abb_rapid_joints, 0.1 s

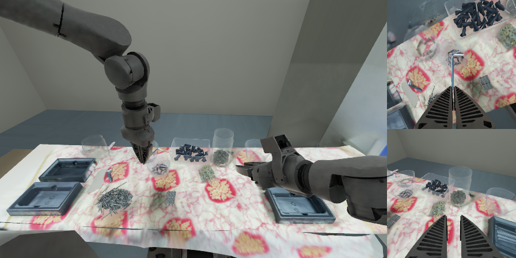R joints -119 -63 23 -160 99 -46 -50, 155 -152 145, 72 26 -64, 34 -94 0, 29. L joints -49 38 142 -110 -156 51 42, 195 206 142, 11 9 -99, -43 -89 -13, 3. Base. Camera -233 26 557, 84 -1 -54, -1 -100 0
T_ROB_R: MoveAbsJ [-119.0,-62.6,22.7,-159.6,99.1,-46.3,-50.2], vmax, fine, tool0;
T_ROB_R: g_MoveTo 29.3;
T_ROB_L: MoveAbsJ [-48.5,38.5,141.5,-109.9,-155.9,51.4,41.6], vmax, fine, tool0;
T_ROB_L: g_MoveTo 3.4;
Set_base [0.0,0.0,0.0];

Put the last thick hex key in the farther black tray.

T_ROB_R: MoveAbsJ [-110.9,-67.6,11.2,-160.8,98.9,-41.4,-52.1], vmax, fine, tool0;
T_ROB_R: g_MoveTo 30.6;
T_ROB_L: MoveAbsJ [-46.8,33.9,137.3,-110.7,-153.1,53.0,39.9], vmax, fine, tool0;
T_ROB_L: g_MoveTo 0.0;
